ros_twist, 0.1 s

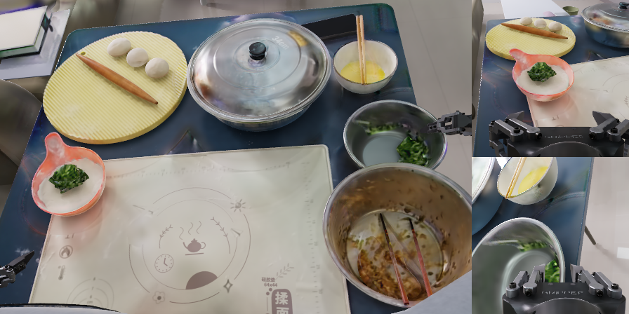R 576 -495 60, 43 49 -76, 19 -87 -45, 37. L 296 329 142, 78 -24 -58, -26 -96 5, 102. Camera -7 -197 856, 55 13 -82, 4 -99 -13

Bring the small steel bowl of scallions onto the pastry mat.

right_twist: {linear: {x: 0.000, y: 0.003, z: -0.009}, angular: {x: -0.02, y: 0.02, z: 0.03}}
right_gripper: {position: 0.032}
left_twist: {linear: {x: 0.000, y: 0.000, z: 0.000}, angular: {x: 0.00, y: 0.00, z: 0.00}}
left_gripper: {position: 0.102}
